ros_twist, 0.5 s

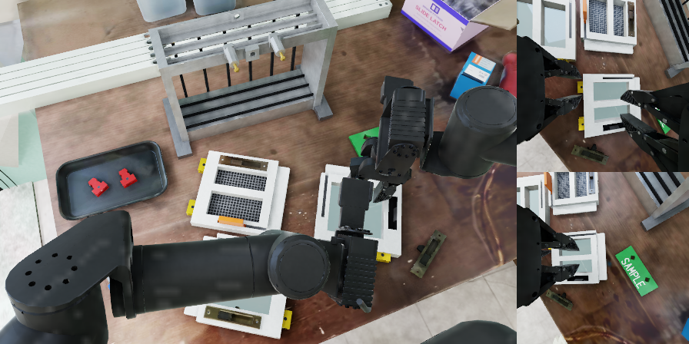R 381 -255 66, 1 0 -100, -53 -85 -1, 34. L 308 -151 20, 30 -17 -94, -50 -87 0, 43. Camera 155 50 783, 42 -15 -89, -34 -94 0

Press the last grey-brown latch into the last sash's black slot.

right_twist: {linear: {x: -0.125, y: -0.053, z: 0.001}, angular: {x: -0.13, y: -0.12, z: -0.42}}
right_gripper: {position: 0.044}
left_twist: {linear: {x: -0.024, y: 0.020, z: 0.082}, angular: {x: -0.02, y: -0.02, z: -0.02}}
left_gripper: {position: 0.044}
